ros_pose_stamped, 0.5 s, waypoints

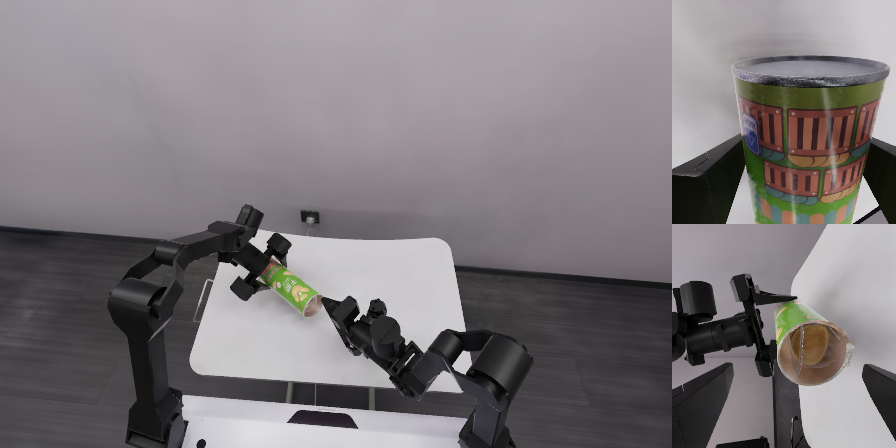R 266 -1 134, 64 73 -25, -8 -26 -96, 86. L 387 158 70, 11 -39 -92, 76 -56 33, 65. Camera -69 -21 890, 62 2 -78, 5 -100 1
right_pose: {position: {x: 0.2660, y: -0.0006, z: 0.1342}, orientation: {x: -0.755, y: 0.234, z: -0.248, w: 0.560}}
right_gripper: {position: 0.0859}
left_pose: {position: {x: 0.3874, y: 0.1580, z: 0.0696}, orientation: {x: 0.883, y: 0.423, z: -0.035, w: 0.202}}
left_gripper: {position: 0.0655}

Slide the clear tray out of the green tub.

right_pose: {position: {x: 0.2636, y: 0.0013, z: 0.1319}, orientation: {x: -0.757, y: 0.234, z: -0.243, w: 0.560}}
right_gripper: {position: 0.0848}
left_pose: {position: {x: 0.3871, y: 0.1578, z: 0.0687}, orientation: {x: 0.883, y: 0.422, z: -0.030, w: 0.202}}
left_gripper: {position: 0.0589}
